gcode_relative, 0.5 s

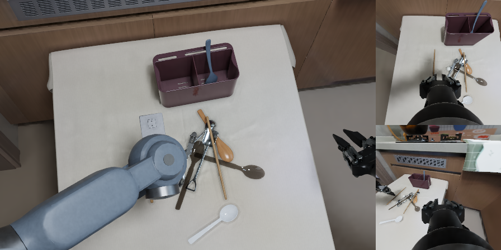R 399 -296 176, 73 23 -64, 30 -95 -1, 22. L 416 80 56, 24 1 -97, 2 -100 0, 22. Camera 106 60 1154, 34 -5 -94, -14 -99 0

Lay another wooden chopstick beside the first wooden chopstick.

T2 G91 G1 X-22.8 Y-122.7 Z-15.9 A-0.1 B12.9 C2.7 S22.4
